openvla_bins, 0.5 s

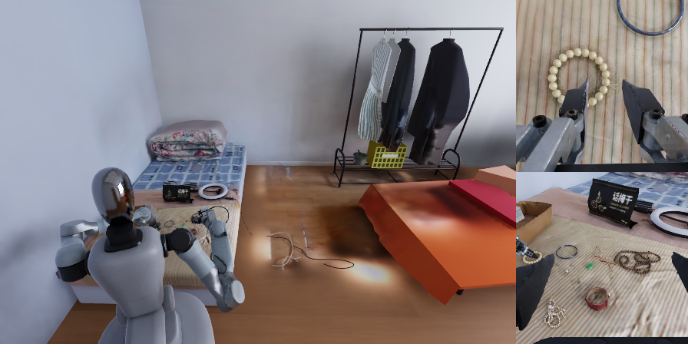R -376 264 1626, -55 -16 82, 82 -28 50, 92. L -710 410 1814, -2 51 86, 100 -3 5, 27. Camera 1275, 0 -87 -49

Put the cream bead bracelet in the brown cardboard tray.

128 128 128 128 128 128 255 127 132 136 128 128 128 72
